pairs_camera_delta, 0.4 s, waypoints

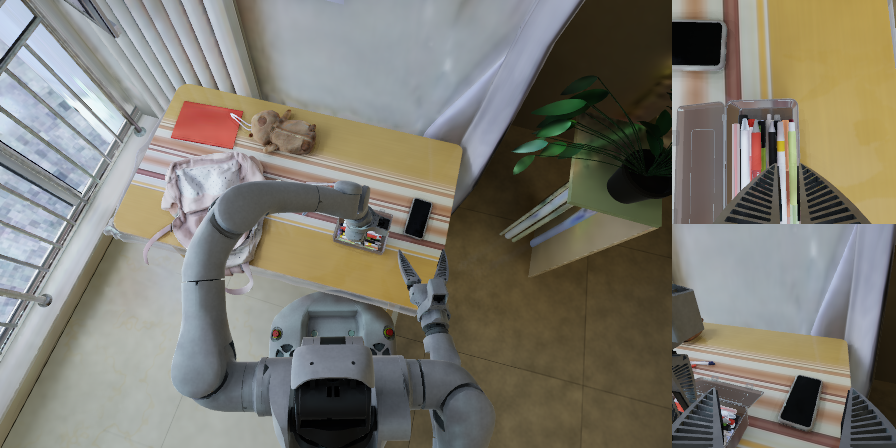R 255 89 1115, -1 -75 66, 100 -1 0, 119. L 90 56 1254, 14 37 92, -29 90 -32, 17. Camera 1277, 1 -33 -94

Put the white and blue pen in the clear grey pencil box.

L: position x=+0 y=-6 z=-15 rotation rx=+0.0 ry=+0.1 rz=+0.0
